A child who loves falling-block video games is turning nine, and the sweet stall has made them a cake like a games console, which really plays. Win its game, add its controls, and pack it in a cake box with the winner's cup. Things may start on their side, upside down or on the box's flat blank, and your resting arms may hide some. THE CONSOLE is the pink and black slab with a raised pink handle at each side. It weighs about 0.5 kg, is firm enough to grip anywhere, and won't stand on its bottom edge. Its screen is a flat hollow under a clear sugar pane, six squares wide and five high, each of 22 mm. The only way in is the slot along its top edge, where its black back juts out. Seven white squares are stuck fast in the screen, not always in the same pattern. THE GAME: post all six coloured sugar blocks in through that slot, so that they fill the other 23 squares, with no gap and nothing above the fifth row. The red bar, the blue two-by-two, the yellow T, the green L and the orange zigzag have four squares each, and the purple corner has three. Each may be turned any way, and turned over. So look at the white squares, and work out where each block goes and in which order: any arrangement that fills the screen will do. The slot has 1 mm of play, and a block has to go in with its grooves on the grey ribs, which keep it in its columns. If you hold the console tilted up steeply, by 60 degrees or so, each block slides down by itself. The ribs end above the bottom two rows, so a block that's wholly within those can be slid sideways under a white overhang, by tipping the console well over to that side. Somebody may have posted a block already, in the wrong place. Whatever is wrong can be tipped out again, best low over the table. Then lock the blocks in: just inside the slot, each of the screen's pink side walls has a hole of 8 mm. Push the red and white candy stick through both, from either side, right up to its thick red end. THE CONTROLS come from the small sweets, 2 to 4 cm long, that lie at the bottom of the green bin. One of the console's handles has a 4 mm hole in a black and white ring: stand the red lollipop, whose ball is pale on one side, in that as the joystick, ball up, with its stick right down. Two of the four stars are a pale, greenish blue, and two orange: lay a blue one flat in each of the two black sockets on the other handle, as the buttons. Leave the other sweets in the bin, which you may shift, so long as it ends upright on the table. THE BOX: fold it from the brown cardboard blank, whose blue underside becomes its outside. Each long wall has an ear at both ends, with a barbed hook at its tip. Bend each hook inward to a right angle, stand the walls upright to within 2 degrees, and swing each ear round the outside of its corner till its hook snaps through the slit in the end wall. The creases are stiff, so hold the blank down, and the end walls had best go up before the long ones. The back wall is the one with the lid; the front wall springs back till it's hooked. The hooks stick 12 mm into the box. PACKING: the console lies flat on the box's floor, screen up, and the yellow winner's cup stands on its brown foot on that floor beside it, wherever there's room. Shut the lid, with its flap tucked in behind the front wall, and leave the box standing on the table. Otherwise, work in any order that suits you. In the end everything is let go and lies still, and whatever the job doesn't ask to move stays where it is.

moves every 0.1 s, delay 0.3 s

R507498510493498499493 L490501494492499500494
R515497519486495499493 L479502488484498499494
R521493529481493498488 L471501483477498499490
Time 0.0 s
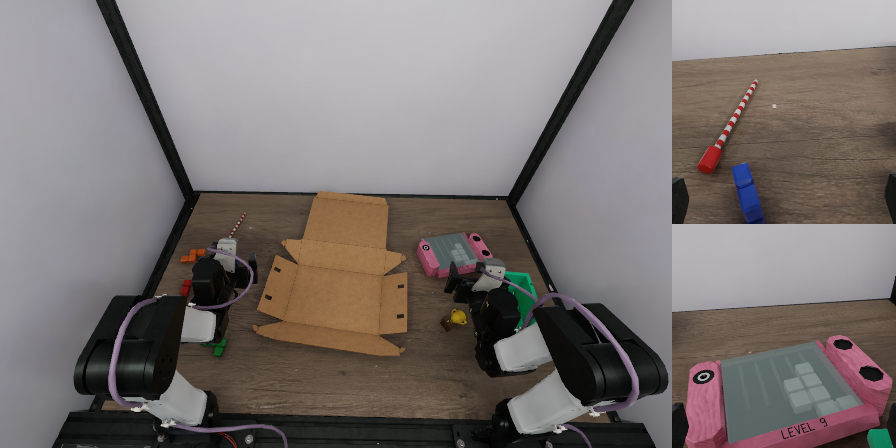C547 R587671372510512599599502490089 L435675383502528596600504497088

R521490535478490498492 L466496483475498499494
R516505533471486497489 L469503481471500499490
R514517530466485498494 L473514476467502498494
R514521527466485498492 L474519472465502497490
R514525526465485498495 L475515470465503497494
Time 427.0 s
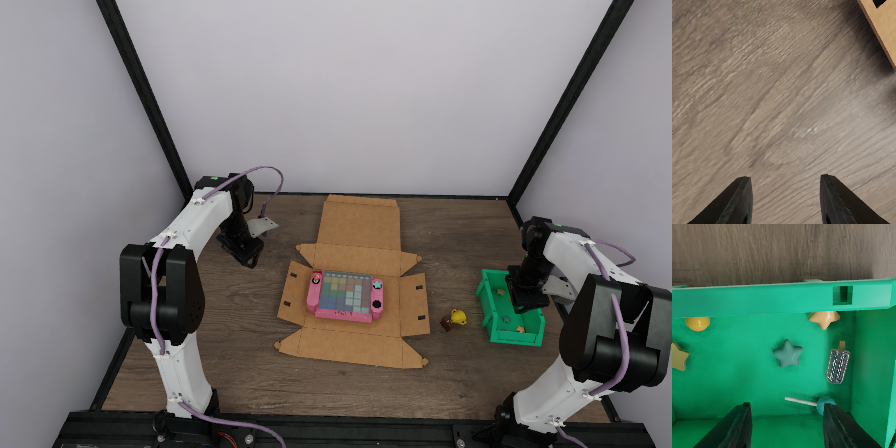C547 R612682348514599497487499401031 L445671372504600504575500434030

R499530497
R499529500
R500523503
R500519504
R500517503
R500512502
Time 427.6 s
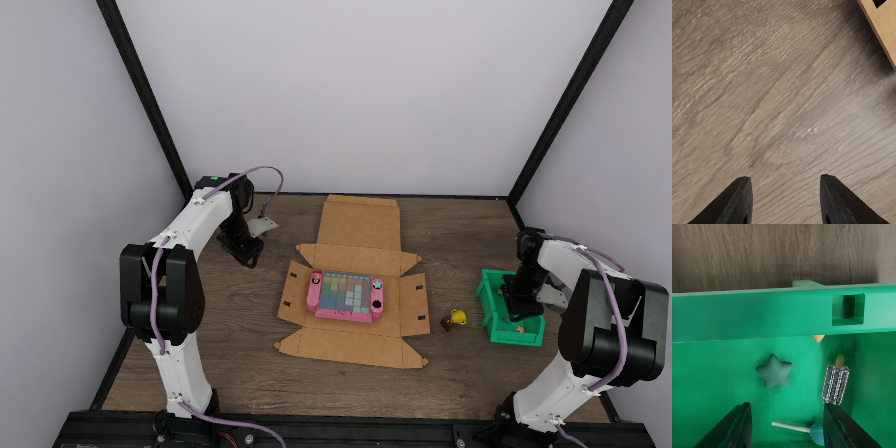C547 R612690347513599494487496401031 L445671372504600504575500434030

R499511501
R499510500
R499512499
R498513498
R498512499
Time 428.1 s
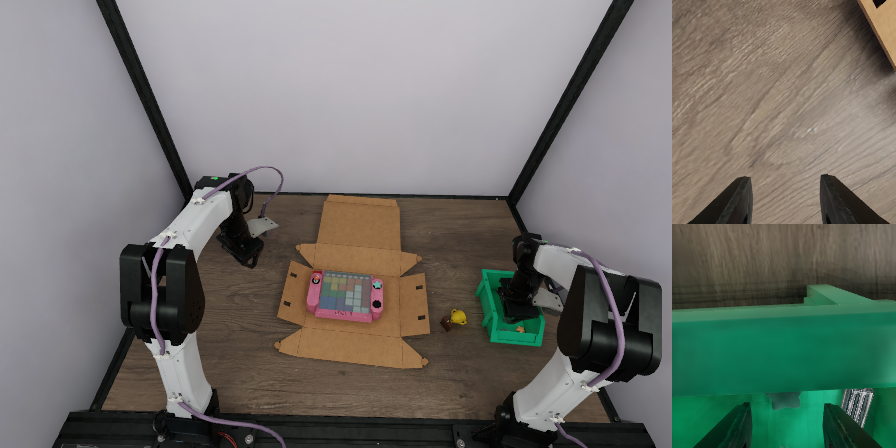C547 R612694348514599496487498401031 L445671372504600504575500434030

R498509499
R499506499
R498504499
R498503498
R498503497
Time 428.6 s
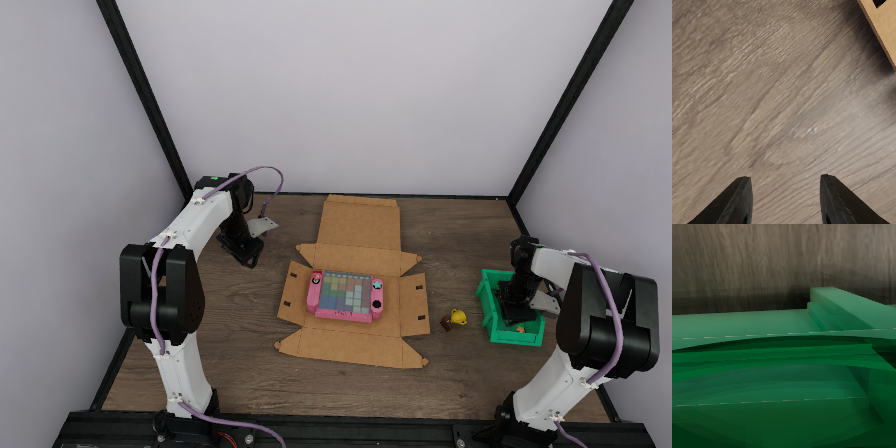C547 R612697348514599496487498401031 L445671372504600504575500434030

R498503497
R498503497
R498503497
R498503497
R498503497
R498503497
R499502499
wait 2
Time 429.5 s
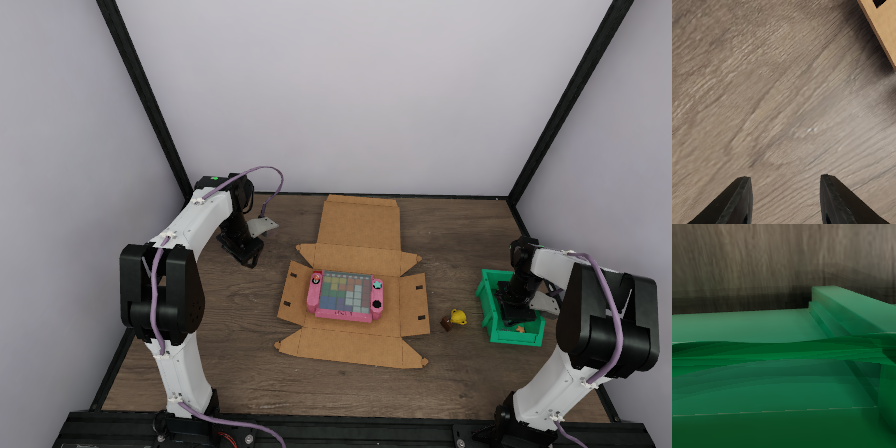C547 R612698348513599496487498401031 L445671372504600504575500434030

R500501499500500501495
R500501500500500501495
R500501499500500500495
R500501499499500500495
R500501499499500500495
R499501499499500500495
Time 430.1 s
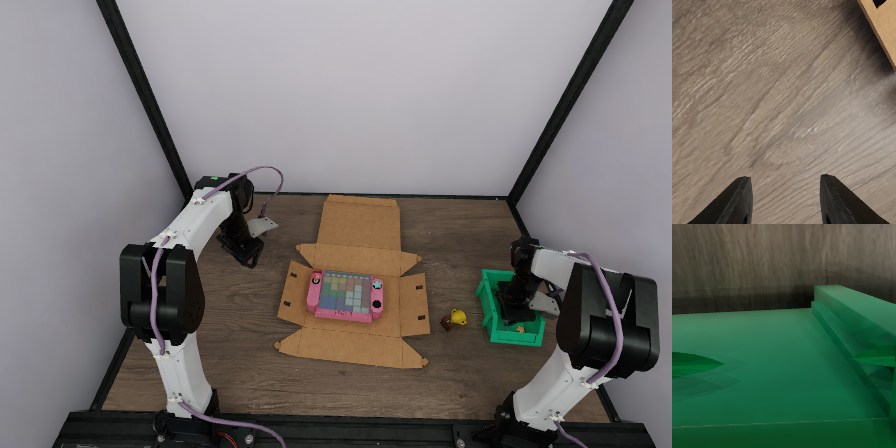C547 R612698348513599497487499401027 L445671372504600504575500434030

R499500498499500500495
R499500498499500500495
R499501498499500500495
R499501498499500500495
R499500498499500500495
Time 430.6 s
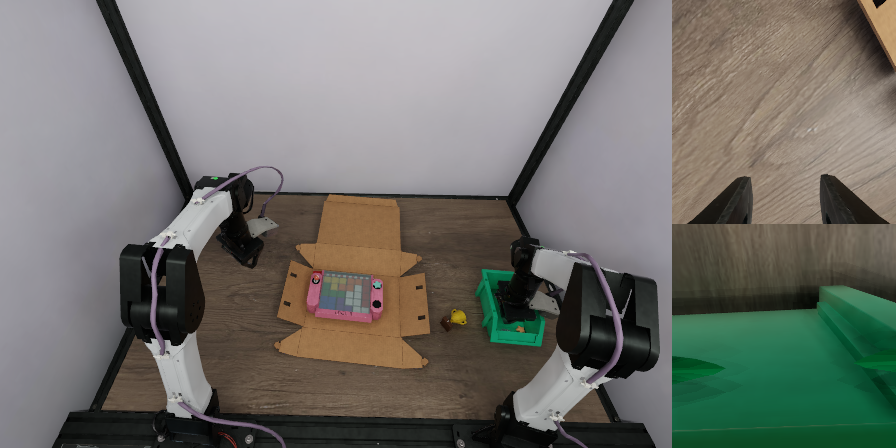C547 R612698348513599498486500401019 L445671372504600504575500434030

R499500498499500500495
R499500498499500500495
R499500497499500500495
R499486498499500500507
R499471498
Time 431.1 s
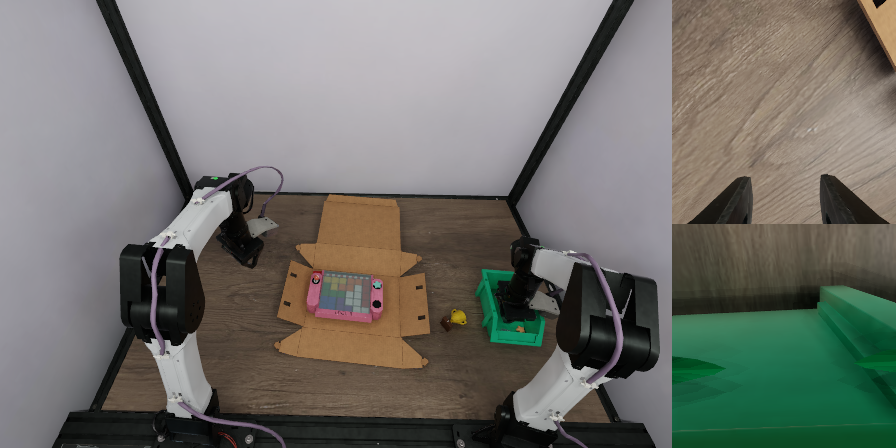C547 R612698348513599498486500401016 L445671372504600504575500434030

R496448498499498500500
R494426502501496499500
R479423505502488499500
R464431500501481499500
R452452493497476500500
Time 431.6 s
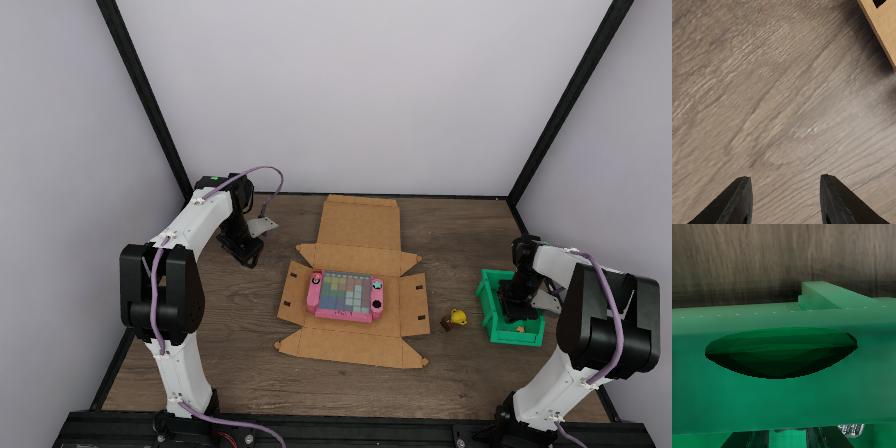C547 R612693348512599495487497401016 L445671372504600504575500434030

R451466491496476500500
R461472493498480500500
R462477497500482500500
R459480499502483500500
R454482501503483500500
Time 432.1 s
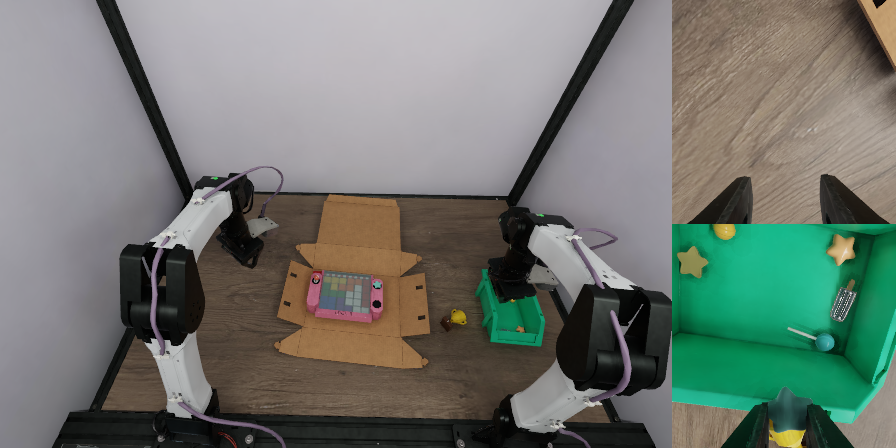C547 R599675350513599499509498400016 L445671372504600504575500434030

R465484502504488500500
R466485503504489500500
R465487504504490500500
R457488504504488500500
R463490504504491500500
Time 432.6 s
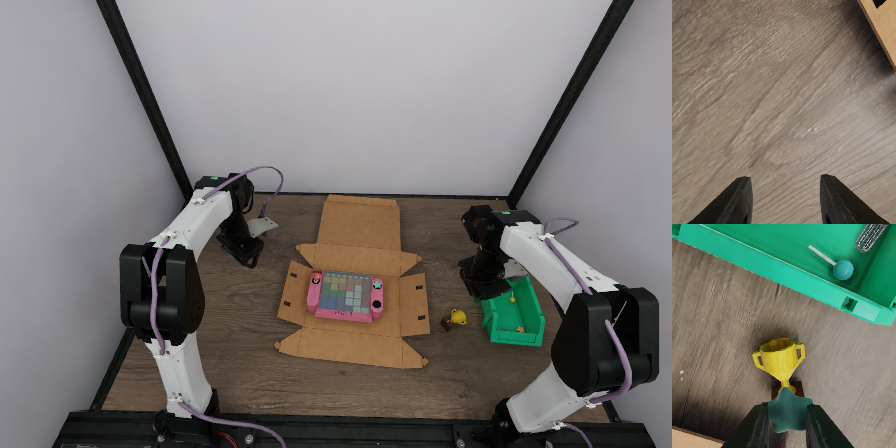C547 R583673349513599499532495405016 L445671372504600504575500434030

R464493504503492500500
R463495505502492500500
R456495507502490500500
R462494506503491500500
R463494505503491500500
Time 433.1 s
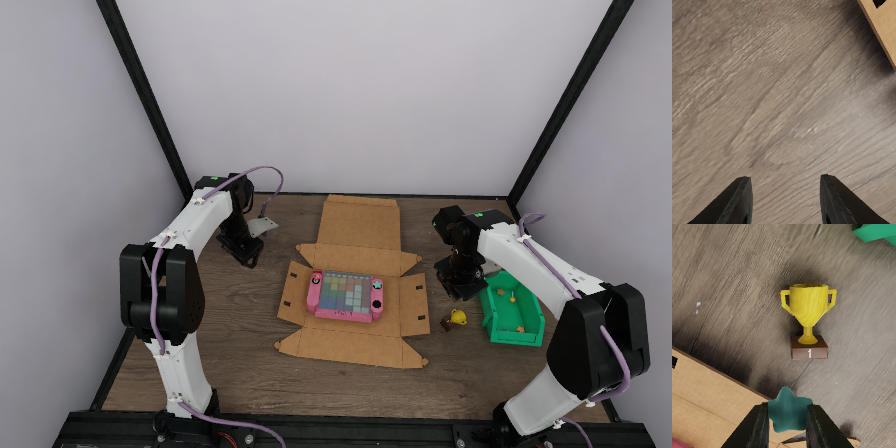C547 R570672349512599503547497412016 L445671372504600504575500434030

R463494505503491500500
R455494507503489501500
R462495506503491500500
R462495504503491500500
R462494505503491501500
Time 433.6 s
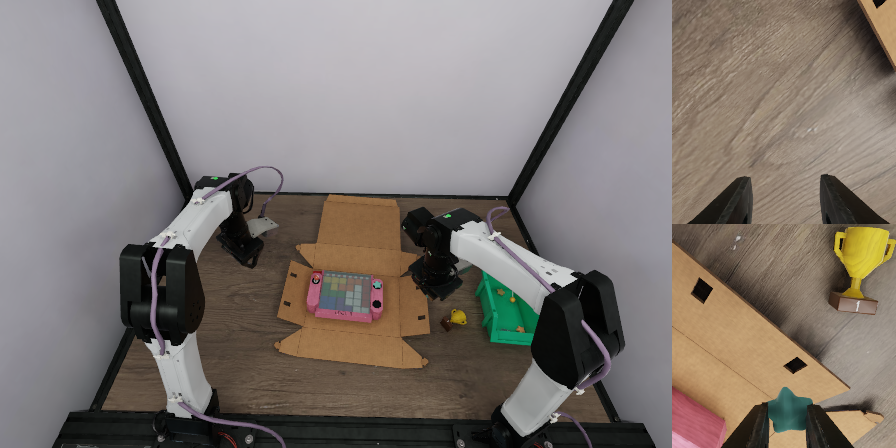C547 R555673350512599504560497420016 L445671372504600504575500434030

R455494506503489501500
R462494505503491500500
R466499502502491500500
R473501502502493500500
R474502503502493500500
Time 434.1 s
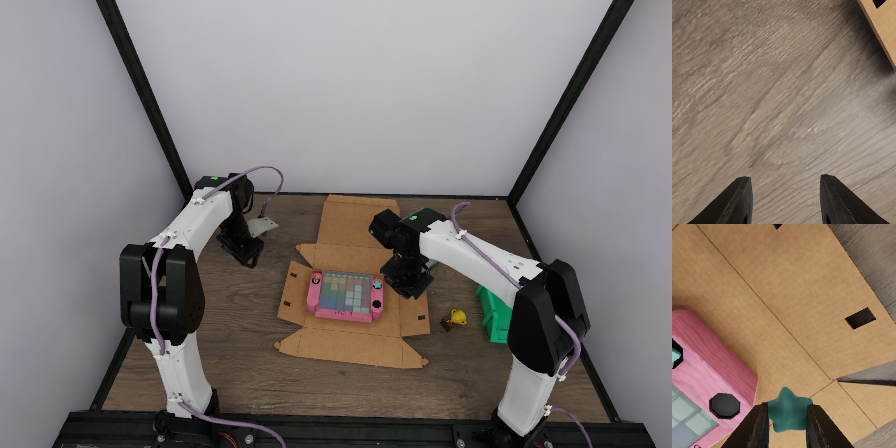C547 R540674352510599507571498430016 L445671372504600504575500434030

R475502505503493500500
R478499505503494501500
R484500505504496501500
R490500506504498502500
R492502506504498502500
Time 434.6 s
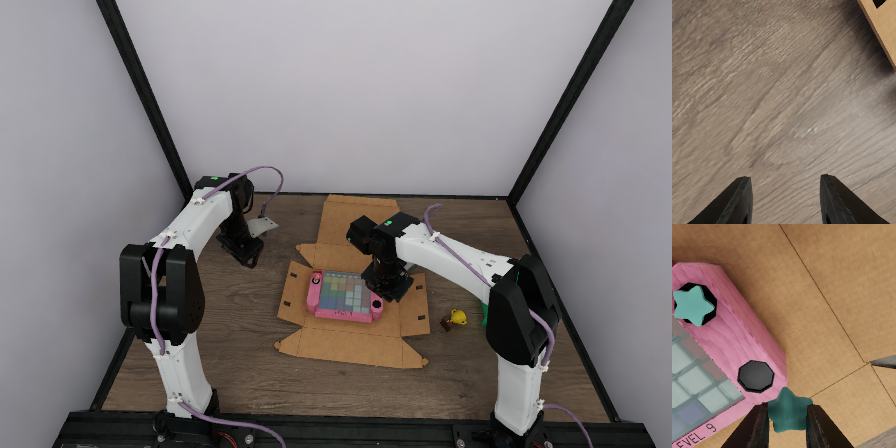C547 R531678351511599506577496436016 L445671372504600504575500434030

R494505505503498501500
R496508503
R497509501
R497509501
R497506501
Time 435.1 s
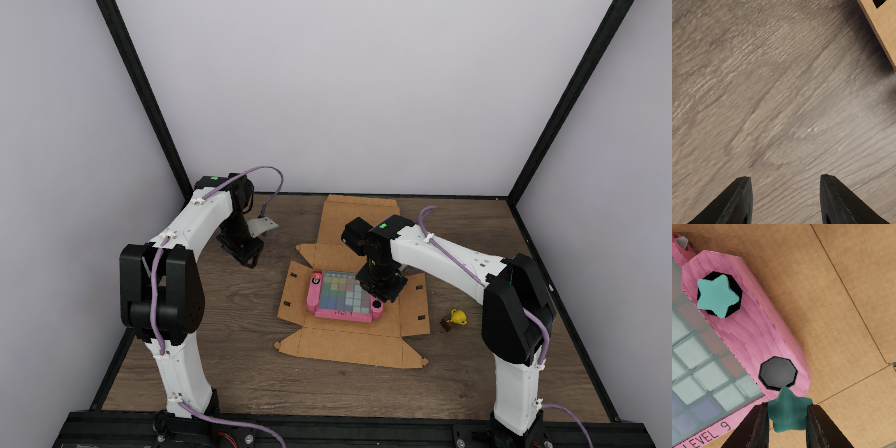C547 R528680352509599508578498438016 L445671372504600504575500434030

R496503501
R497501501
R498500500
R498501500
hold
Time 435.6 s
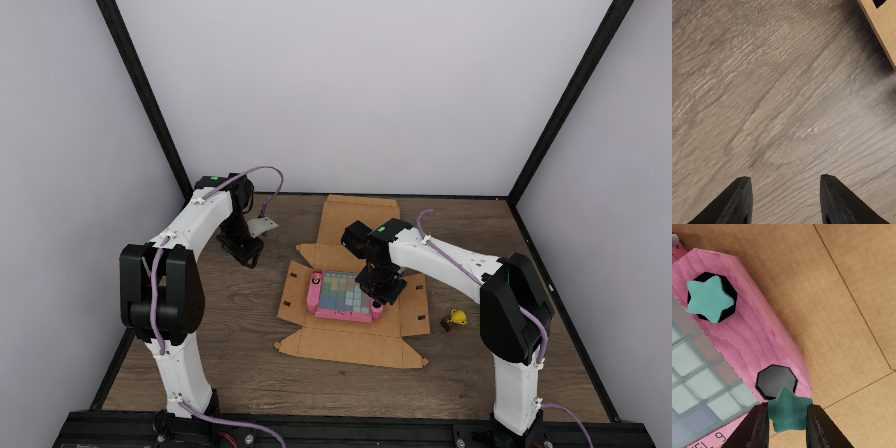C547 R528682352509599508578498438016 L445671372504600504575500434030

hold
hold
hold
hold
hold
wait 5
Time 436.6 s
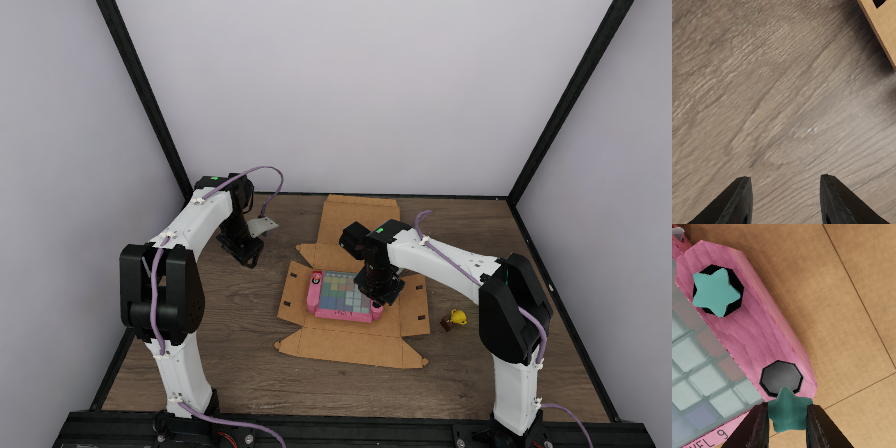C547 R527682352509599509579498439016 L445671372504600504575500434030

hold
R499503500
R498506500
R498508500
R497508500
R496508500
R496508501
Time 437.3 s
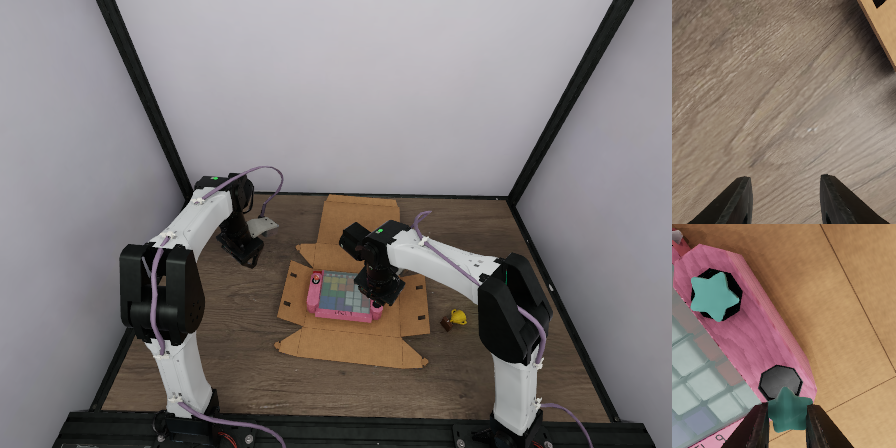C547 R528683352510599509579497439016 L445671372504600504575500434030

R497505501
R498503501
R498500501
hold
hold
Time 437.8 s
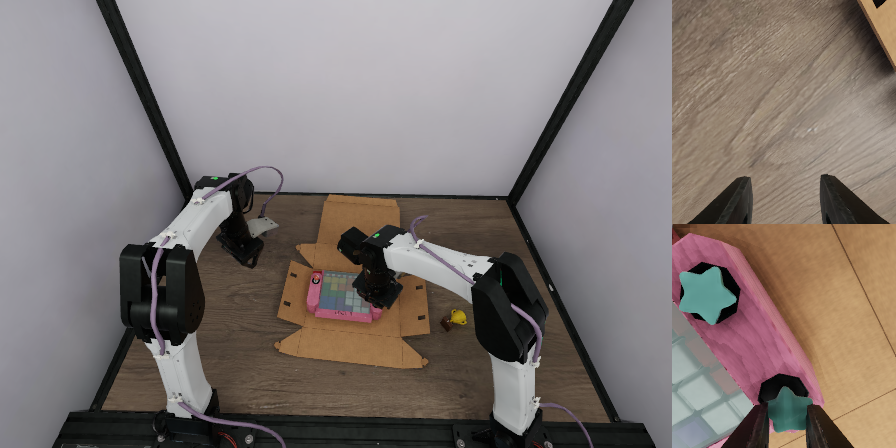C547 R527686352510599508580497439016 L445671372504600504575500434030

hold
R499500500
R499500501
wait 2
R499500501501501500516
R499500501501501500516
R500500501501501500513
hold
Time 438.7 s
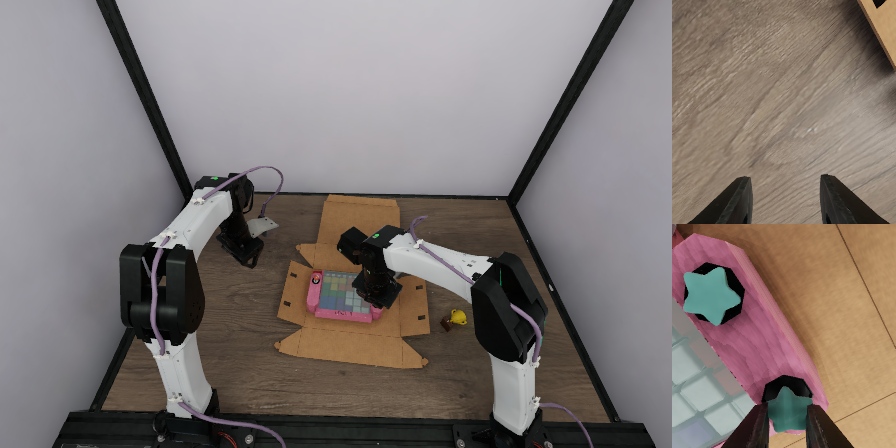C547 R527687353510599509580498439017 L445671372504600504575500434030

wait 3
R500488499
R500476500
R499465500
R498456502
R499465501
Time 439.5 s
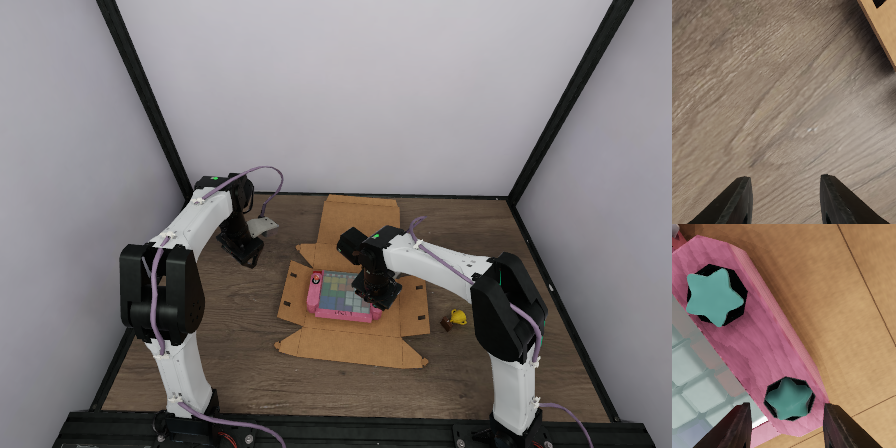C547 R527686353510599509580498440031 L445671372504600504575500434030

R502476498
R503485496
R502487497
R500487499
R499487500
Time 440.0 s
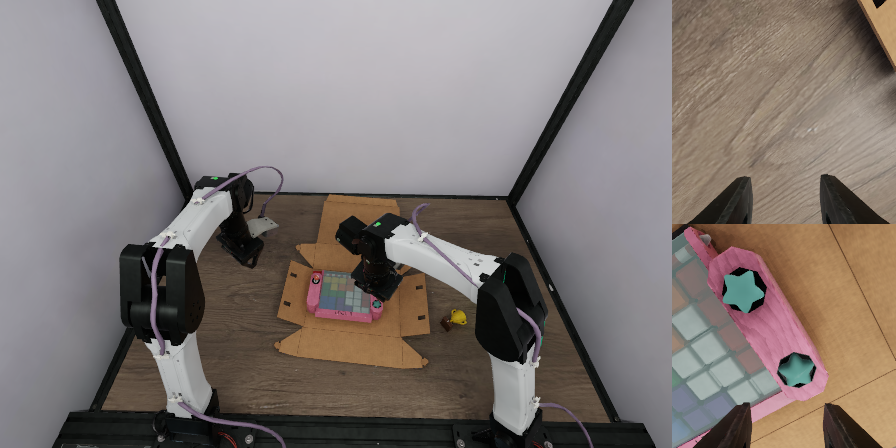C547 R526679354510599510580498440031 L445671372504600504575500434030

R499487501
R499487501
R499489501
R499491501
R499491501
